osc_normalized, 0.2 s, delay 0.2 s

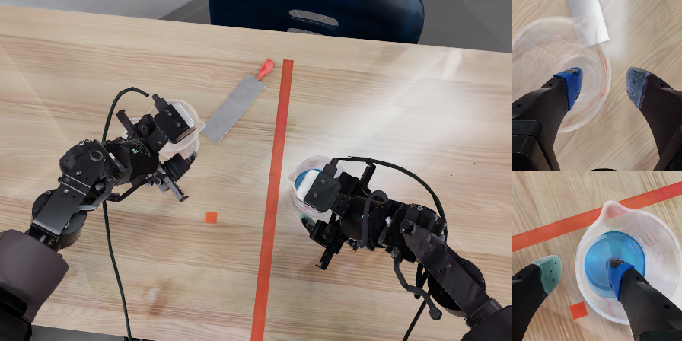R 315 -53 82, 30 57 -76, 93 -35 11, 37. L 386 161 80, 52 -39 -76, -70 -70 -11, 37. Camera 141 9 763, 30 4 -95, 13 -99 0

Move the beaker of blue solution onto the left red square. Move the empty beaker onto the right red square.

[0.006, -0.001, 0.005, -0.003, -0.002, 0.003, 1.00, -0.001, 0.002, 0.004, -0.002, -0.002, 0.003, 1.00]
